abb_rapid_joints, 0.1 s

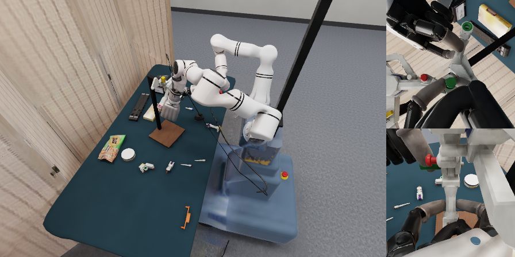R joints 82 -86 24 -113 6 91 2, 464 -1 249, 32 82 -47, 93 -36 1, 14, tips 14 97 113, 4 115 148, -8 77 94, -25 82 78, -43 76 77. L joints -104 -56 -21 -75 -118 66 40, 451 40 293, 60 -73 -32, 22 53 -82, 11, tips 16 97 110, 44 110 139, 34 76 79, 51 74 70, 61 81 51. Camera 133 785 1053, 15 -63 -76, -97 -24 0
T_ROB_R: MoveAbsJ [81.8,-86.0,23.7,-113.0,6.4,90.8,1.6], vmax, fine, tool0;
T_ROB_R: g_MoveTo 14.0;
T_ROB_R: Set_thumb [14.3,96.6,113.2];
T_ROB_R: Set_index [4.5,114.7,148.2];
T_ROB_R: Set_middle [-8.0,77.4,93.8];
T_ROB_R: Set_ring [-24.7,81.6,77.5];
T_ROB_R: Set_little [-43.2,75.6,77.1];
T_ROB_L: MoveAbsJ [-103.8,-56.0,-20.6,-74.9,-118.4,65.6,39.6], vmax, fine, tool0;
T_ROB_L: g_MoveTo 11.4;
T_ROB_L: Set_thumb [16.0,97.2,110.5];
T_ROB_L: Set_index [43.6,109.8,138.6];
T_ROB_L: Set_middle [34.2,75.6,78.7];
T_ROB_L: Set_ring [50.9,74.4,69.8];
T_ROB_L: Set_little [60.8,80.5,51.3];

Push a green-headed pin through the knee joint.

T_ROB_R: MoveAbsJ [81.7,-86.0,23.6,-113.0,6.4,90.8,1.6], vmax, fine, tool0;
T_ROB_R: g_MoveTo 5.5;
T_ROB_R: Set_index [4.5,113.9,148.0];
T_ROB_R: Set_little [-43.2,75.6,77.0];
T_ROB_L: MoveAbsJ [-105.7,-55.4,-18.9,-78.4,-115.9,63.6,32.3], vmax, fine, tool0;
T_ROB_L: g_MoveTo 2.3;
T_ROB_L: Set_thumb [16.2,97.0,111.2];
T_ROB_L: Set_index [43.7,110.4,138.8];
